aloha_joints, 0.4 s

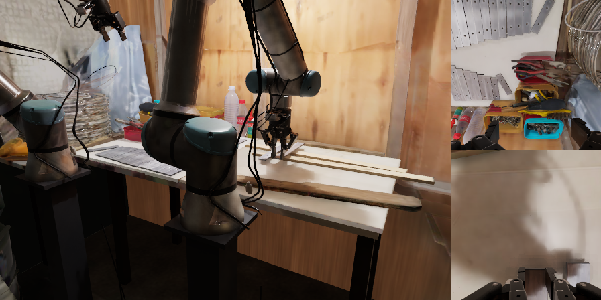R joints 76 -78 125 -137 -90 -12, 476 -288 37, 0 0 -100, 4 100 0, 29. L joints 73 -127 111 -103 -82 -16, 374 366 438, 49 -1 -87, -1 100 -1, 88. Camera -571 -664 385, 83 47 -29, 49 -87 0
[1.271, -2.209, 1.938, -1.801, -1.429, -0.280, 1.00, 1.327, -1.354, 2.174, -2.389, -1.575, -0.205, 0.33]

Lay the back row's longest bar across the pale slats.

[1.271, -2.209, 1.938, -1.801, -1.429, -0.280, 1.00, 1.328, -1.332, 2.185, -2.421, -1.575, -0.197, 0.52]
